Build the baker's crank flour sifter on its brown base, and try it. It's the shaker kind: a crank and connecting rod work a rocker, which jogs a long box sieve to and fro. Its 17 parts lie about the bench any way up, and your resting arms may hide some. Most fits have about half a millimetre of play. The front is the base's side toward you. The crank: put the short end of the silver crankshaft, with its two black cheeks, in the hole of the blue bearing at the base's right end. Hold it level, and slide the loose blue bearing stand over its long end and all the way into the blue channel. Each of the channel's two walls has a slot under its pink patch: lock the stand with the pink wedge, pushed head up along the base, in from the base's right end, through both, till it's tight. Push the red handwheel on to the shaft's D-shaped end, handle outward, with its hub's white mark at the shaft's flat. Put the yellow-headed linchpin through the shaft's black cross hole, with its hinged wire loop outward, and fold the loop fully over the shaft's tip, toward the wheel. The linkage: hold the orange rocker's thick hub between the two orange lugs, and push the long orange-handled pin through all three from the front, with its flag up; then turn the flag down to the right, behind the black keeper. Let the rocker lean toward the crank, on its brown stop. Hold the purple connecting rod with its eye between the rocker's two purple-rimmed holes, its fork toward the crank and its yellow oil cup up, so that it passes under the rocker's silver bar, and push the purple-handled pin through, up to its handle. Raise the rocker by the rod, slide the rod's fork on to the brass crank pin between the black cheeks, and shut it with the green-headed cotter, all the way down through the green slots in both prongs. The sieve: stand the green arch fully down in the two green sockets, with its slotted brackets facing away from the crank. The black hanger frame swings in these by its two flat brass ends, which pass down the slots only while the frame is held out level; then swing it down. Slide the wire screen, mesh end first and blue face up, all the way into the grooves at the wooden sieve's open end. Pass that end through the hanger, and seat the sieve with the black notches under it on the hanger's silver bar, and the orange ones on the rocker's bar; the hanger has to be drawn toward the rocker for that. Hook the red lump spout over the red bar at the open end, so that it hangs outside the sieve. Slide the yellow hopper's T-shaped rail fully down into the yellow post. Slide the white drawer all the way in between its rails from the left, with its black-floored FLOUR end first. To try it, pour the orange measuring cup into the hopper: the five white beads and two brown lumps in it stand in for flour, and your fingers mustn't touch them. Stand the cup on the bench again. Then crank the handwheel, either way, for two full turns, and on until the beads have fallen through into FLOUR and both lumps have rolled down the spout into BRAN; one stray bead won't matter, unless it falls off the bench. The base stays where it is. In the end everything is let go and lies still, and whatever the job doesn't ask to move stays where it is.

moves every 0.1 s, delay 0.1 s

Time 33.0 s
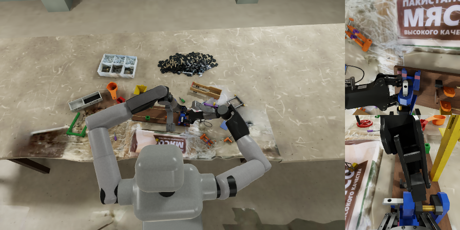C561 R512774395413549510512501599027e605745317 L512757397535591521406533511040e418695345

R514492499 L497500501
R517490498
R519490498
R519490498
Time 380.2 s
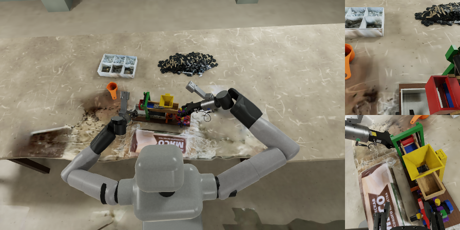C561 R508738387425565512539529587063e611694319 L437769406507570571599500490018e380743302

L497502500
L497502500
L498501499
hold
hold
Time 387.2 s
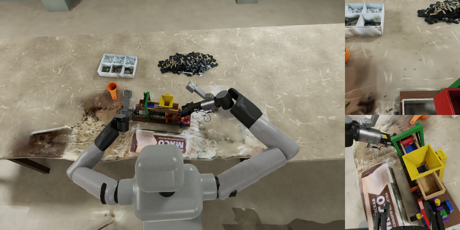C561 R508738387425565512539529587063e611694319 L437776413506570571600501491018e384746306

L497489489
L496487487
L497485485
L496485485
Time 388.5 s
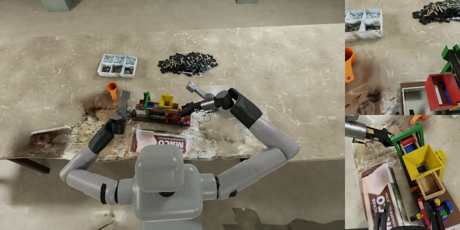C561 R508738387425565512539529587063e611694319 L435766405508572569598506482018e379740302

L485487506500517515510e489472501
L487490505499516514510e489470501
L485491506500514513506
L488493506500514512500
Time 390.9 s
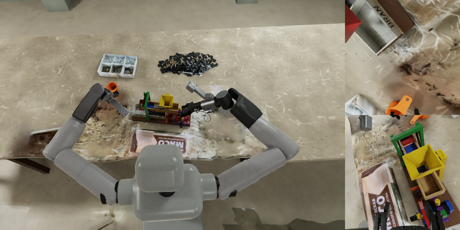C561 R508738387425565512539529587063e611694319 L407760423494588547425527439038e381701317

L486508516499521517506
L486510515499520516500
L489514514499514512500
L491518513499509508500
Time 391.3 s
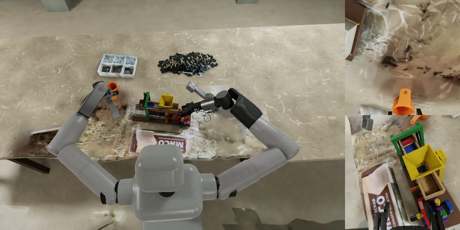C561 R508738387425565512539529587063e611694319 L402763430488587548407507465046e384700322

L495512507499504504500
L497505501
hold
hold
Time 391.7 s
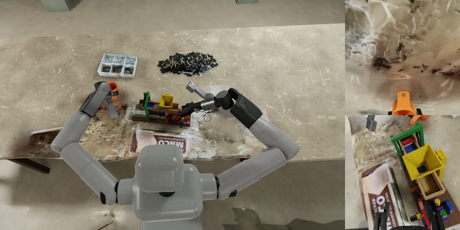C561 R508738387425565512539529587063e611694319 L400766432486586548405501470046e386701325

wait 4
L499506503
L499511506
L498517509
L497520511
L497520510
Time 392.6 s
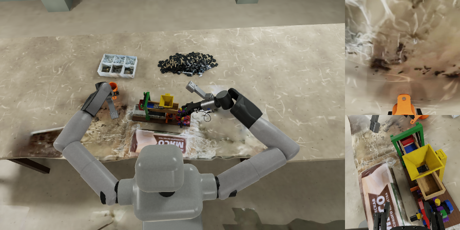C561 R508738387425565512539529587063e611694319 L400771435486586548405501470046e388702327

L497517509
L498513508499500500491
L498511506499500500491
L498509505500500500493
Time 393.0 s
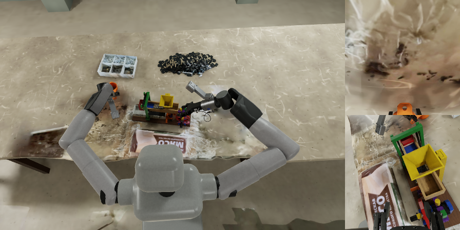C561 R508738387425565512539529587063e611694319 L399777438486587548405501470041e391705330

L498508504
L499504503
hold
L500500501500500500492
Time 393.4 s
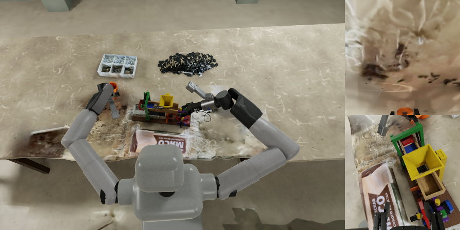C561 R508738387425565512539529587063e611694319 L398780439487587547405501470037e392706332

L500500501500500500492
L500500500500500500466
L500500500500500500469
L500500500500500500471
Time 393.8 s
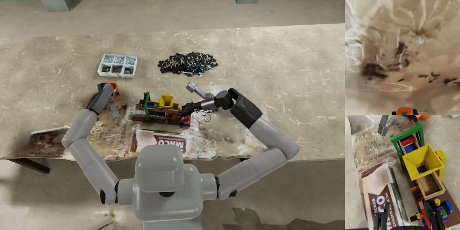C561 R508738387425565512539529587063e611694319 L398780440486587547405501470030e393706332

L500500500500500500471
L500500500500500500471
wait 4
L500493500
L500486500
L500479501
L500476502
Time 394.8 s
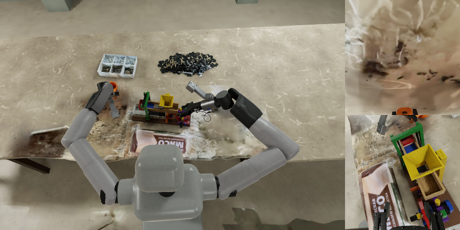C561 R508738387425565512539529587063e611694319 L398777439486587547405501470030e393705332

L500478502
L500481502
L500489501
L500494501
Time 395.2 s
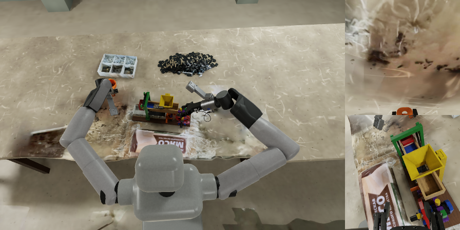C561 R508738387425565512539529587063e611694319 L398770439486587547405501470030e392702331

L500498501
L500498501
L500498501
L500498501
L500498501
L500498501
L500498501
L500498500
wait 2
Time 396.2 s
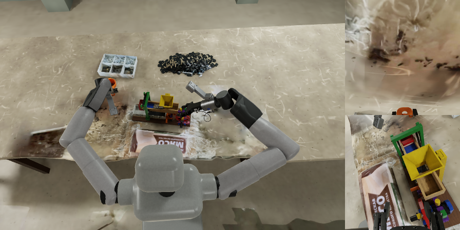C561 R508738387425565512539529587063e611695318 L398770440486587547405501470030e392702331

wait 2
R508493494498503501500
R516486488497505501500
R527479480496509502500
R533476473495512504500
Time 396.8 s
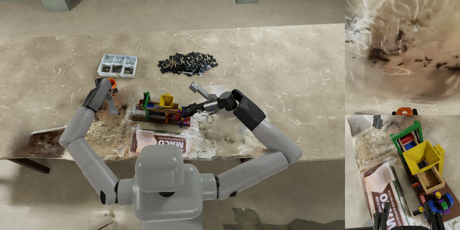C561 R512736385425565513542532585063e613695315 L398769439486587547405501470030e392702331

R531479475496511504500
R524483479496508503500
R512491489498504502500
R504496498
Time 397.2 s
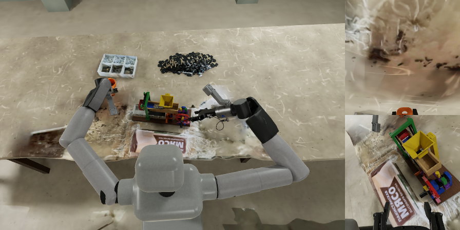C561 R524729375425563518553541574063e620704300 L398769439486587547405501470030e392702331

hold
hold
hold
L507496502501501499490e500499500
L528486505504503496490e501495500
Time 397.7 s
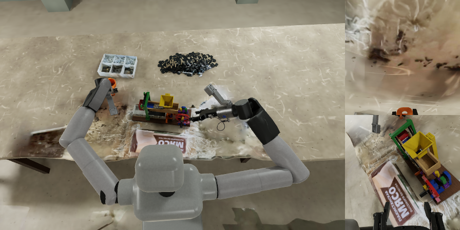C561 R525728375425563519553541574063e620705299 L399769440487587547405502470030e392701331

L558473506506506492490e502488500
L585460502508509489490e504483500
L603449493509512487490e505478499
L615444478508514486490e505475498
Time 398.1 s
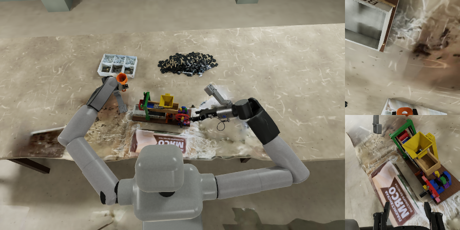C561 R525728375425563519553541574063e620705299 L424757441502583556404517479030e393697331

L618443462506514486490e507473497
L615447445504514487490e507471495
L604456430501514489490e507471493
L589468420499513492490e506472492
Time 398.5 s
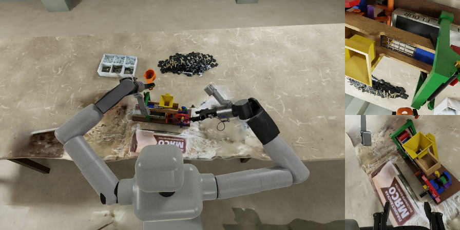C561 R525728375425563519553541574063e620705299 L471736426529575559407538497030e395686329

L571479418498512495490e506474491
L553490421497510498490e506477491
L536498432496508501490e505481492
L523502448497506502490e505486494
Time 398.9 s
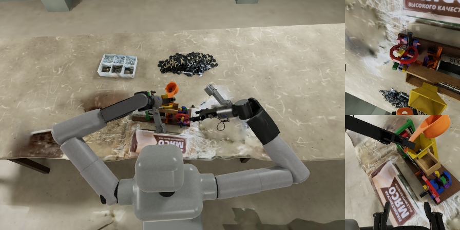C561 R525728375425563519553541574063e620705299 L498729395543575550411545508030e397677326

L512502469499503501490e503491496
L505501487e501496498
L501500497
hold
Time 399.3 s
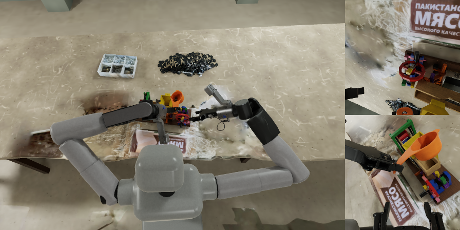C561 R525728375425563519553541574063e620705299 L503729384544577547411544511030e398674324

hold
hold
hold
L500501500
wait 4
L500500500499500494490
L500499501498501489490
L496500502496500485490
L496500501496500483490
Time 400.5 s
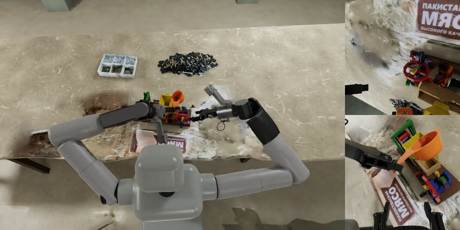C561 R525728375425563519553541574063e620705299 L504729384552572546416554511030e394677323

L495501501496500482490
L496501500495501482490
L495502501495500482490
L494503501496500481490
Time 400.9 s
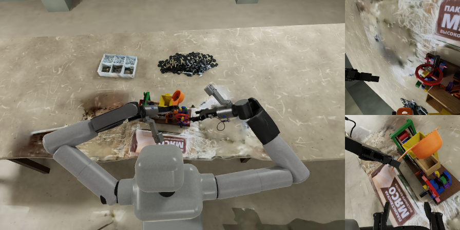C561 R525728375425563519553541574063e620705299 L503727384570558542434574509030e385687319

L493505500496500481490
L492506501496499482490
L493506501496499482490
L493506501496500482490
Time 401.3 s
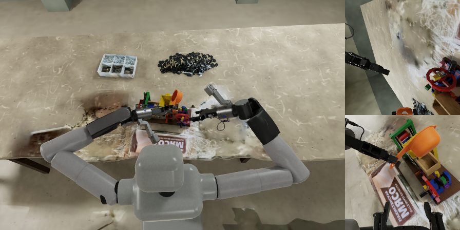C561 R525728375425563519553541574063e620705299 L502727384584537540457590507030e379697314

L494506500496500485490
L494506502497499487490
L495504501498499489490
L495505502497499492490
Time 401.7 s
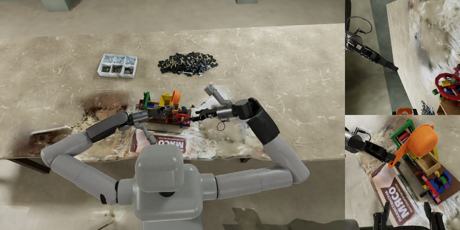C561 R525728375425563519553541574063e620705299 L500728384590519539477597505030e377703311

L496503502498500493490
L496502501498500492490
L496502501498500492490
L496503501498500493490
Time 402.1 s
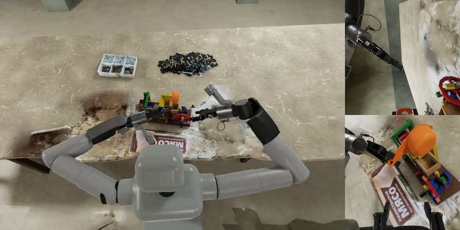C561 R525728375425563519553541574063e620705299 L499728384592509539489599503030e376707311

L496503502499499493490
L496503502499499493490
L496503501498500493490
L496502501498500493490
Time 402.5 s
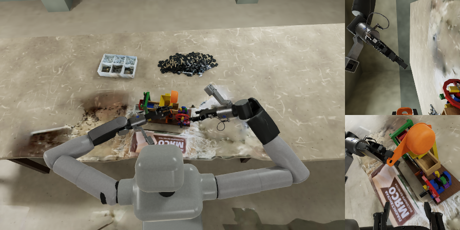C561 R525728375425563519553541574063e620705299 L498728385592499539500600502030e376709311

L497502501498500492490
L497502501498500492490
L497503501498500493490
L497503501499500493490
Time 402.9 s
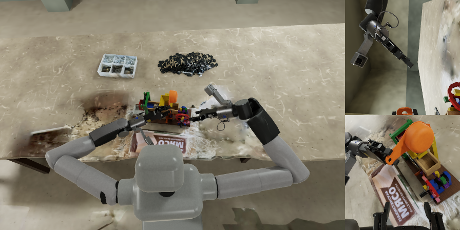C561 R525728375425563519553541574063e620705299 L496728385591489539511599500030e376712311

L498503500499500493490
L498503500498500493490
L497502500498500493490
L497502501498500493490
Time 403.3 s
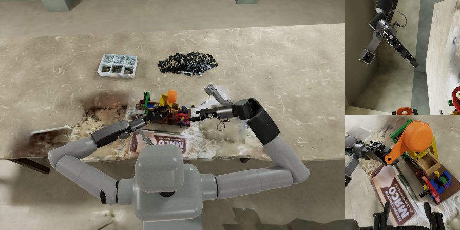C561 R525728375425563519553541574063e620705299 L495727385590480539522598499030e377715313

L499503501499500496490
L500503500
hold
hold
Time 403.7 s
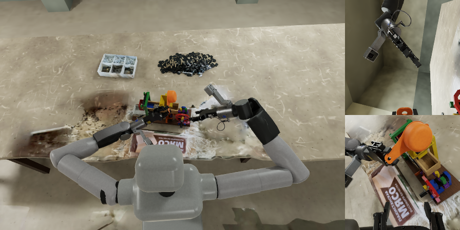C561 R525728375425563519553541574063e620705299 L495728385589476539527596498030e378716313

hold
hold
hold
hold
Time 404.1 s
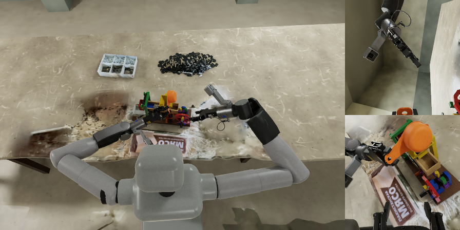C561 R525728375425563519553541574063e620705299 L495728385589476539527596498030e378716313

hold
hold
hold
hold
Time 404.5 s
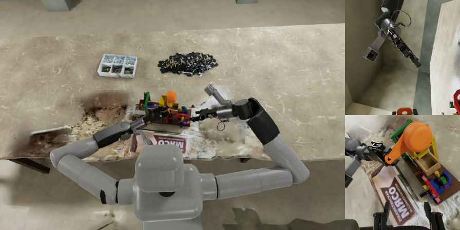C561 R525728375425563519553541574063e620705299 L495728385589476540527596498030e378716313

hold
hold
hold
hold
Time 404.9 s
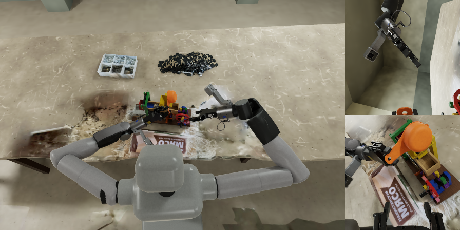C561 R525728375425563519553541574063e620705299 L495728385589476540527596498030e378716313

hold
hold
hold
hold
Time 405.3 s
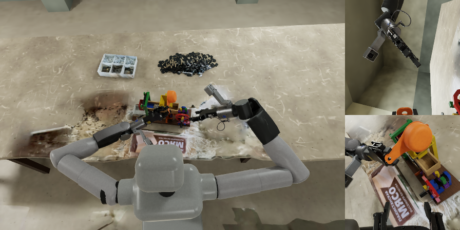C561 R525728375425563519553541574063e620705299 L495728385589476540527596498030e378716313

L502500500501500505490
L504501500501500510490
L506497499503500516490
L507496498504500520490
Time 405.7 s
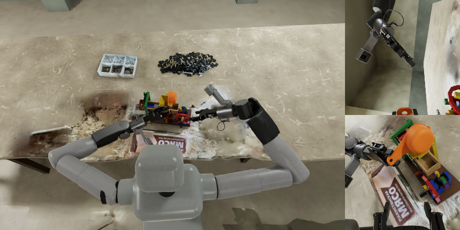C561 R525728375425563519553541574063e620705299 L496730385591486540516599498030e377714312

L507494498505501521490
L508493498505501521490
L507493499504500517490
L506492498503500512490
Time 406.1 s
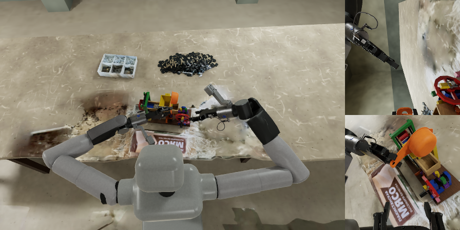C561 R525728375425563519553541574063e620705299 L498731385591513540485599501030e376707311

L500487505502500508490
L494479513501500505490
L480479531501499508490
L471482544501498511490
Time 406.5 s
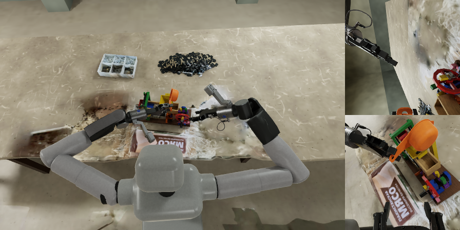C561 R525728375425563519553541574063e620705299 L496727389588524540473596502030e377702311

L462487553501496514490
L458494553501496516490
L454500552501496517490
L452506550500496518490
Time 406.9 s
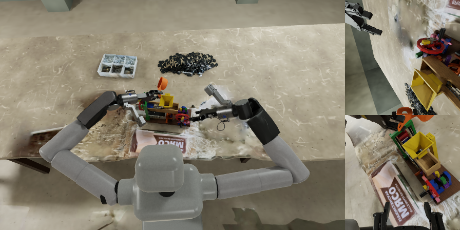C561 R525728375425563519553541574063e620705299 L480725408580543543453588500031e380696315

L450512547500495519490
L449515544500495519490
L448519539499495520490
L447521536499494521490
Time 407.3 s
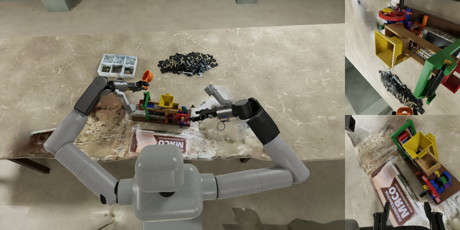C561 R525728375425563519553541574063e620705299 L458731425562563546431572495031e386692322

L446524531499494521490
L445527528499495521490
L445532523499494521490
L445535519499494521490
